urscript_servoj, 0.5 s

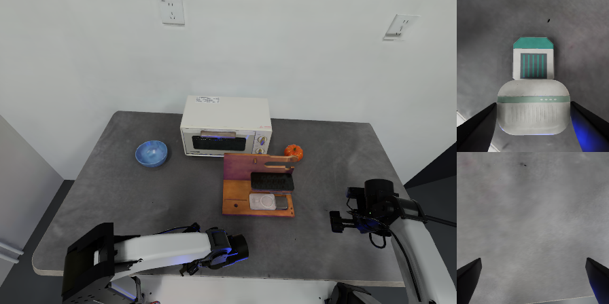R joints -11 61 55 -68 3 -7, 202 -351 138, 23 -10 -97, -8 -99 9, 87. L joints -70 91 56 -65 -25 -115, 144 119 59, 33 29 -90, 67 -74 1, 60. Camera -70 46 812, 64 -1 -77, 2 -100 3
servoj([-0.1986, 1.0690, 0.9645, -1.1840, 0.0541, -0.1214]) # right
rq_move(2) # right
servoj([-1.2273, 1.5887, 0.9783, -1.1321, -0.4377, -2.0071]) # left
rq_move(80) # left

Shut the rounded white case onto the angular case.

rq_move(0) # right
servoj([-1.1010, 1.5405, 0.9087, -1.0456, -0.4583, -1.8584]) # left
rq_move(197) # left
